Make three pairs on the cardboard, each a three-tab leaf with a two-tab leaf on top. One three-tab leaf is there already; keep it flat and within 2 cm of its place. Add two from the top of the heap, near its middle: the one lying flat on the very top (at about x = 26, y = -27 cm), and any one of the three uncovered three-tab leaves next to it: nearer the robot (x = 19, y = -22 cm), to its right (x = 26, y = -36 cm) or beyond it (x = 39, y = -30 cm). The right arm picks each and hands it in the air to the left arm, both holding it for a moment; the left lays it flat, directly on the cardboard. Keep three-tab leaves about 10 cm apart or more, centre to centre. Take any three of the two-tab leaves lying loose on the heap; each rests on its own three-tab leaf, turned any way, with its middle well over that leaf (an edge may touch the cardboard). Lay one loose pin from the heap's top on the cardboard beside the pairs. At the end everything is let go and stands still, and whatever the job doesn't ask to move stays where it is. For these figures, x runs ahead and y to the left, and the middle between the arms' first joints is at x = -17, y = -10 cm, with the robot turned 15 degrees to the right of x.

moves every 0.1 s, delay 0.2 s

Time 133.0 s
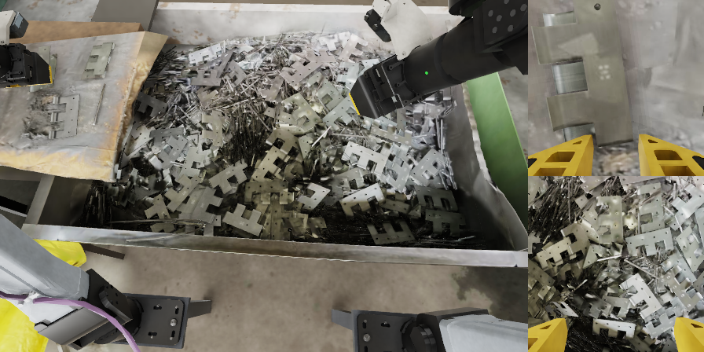C567 R539595328475587543586500551065 L382620357501592539600495507027

hold
hold
hold
hold
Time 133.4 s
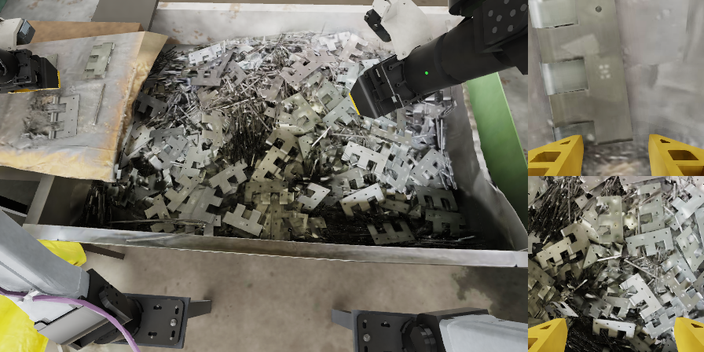C567 R539595328475587543586500551065 L382623356503593537600494507039

hold
L500492501502500501500
L500485500503500501500
L510471496505503504524
L520457492508505506524
L546458482506512507513
L568464474504518507500
L584476473502523508500
